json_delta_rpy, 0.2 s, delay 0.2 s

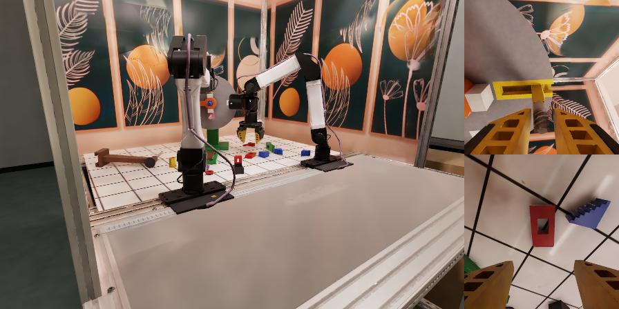R 244 -100 79, 1 1 -100, -86 -50 -1, 59. L 385 36 353, 83 -56 9, -7 7 100, 19. Camera -667 608 328, 80 -54 -26, -55 -83 0

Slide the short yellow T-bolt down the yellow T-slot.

{"right": {"grip": 0.64}, "left": {"position": {"x": 0.0, "y": 0.1, "z": -1.9}}}
